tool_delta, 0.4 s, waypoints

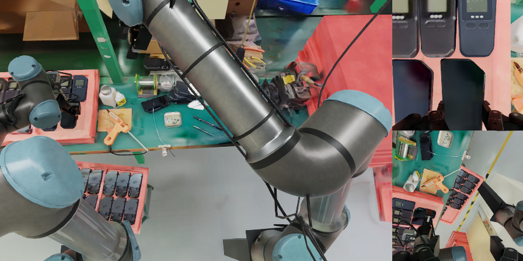R -141 529 433, -38 86 -33, 42 -16 -89, 72. L -429 926 426, 0 100 1, 100 0 7, 53. Camera 1035, 5 92 38, 100 -5 0

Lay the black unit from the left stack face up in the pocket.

R500501500501502501501 L500500516500500501460
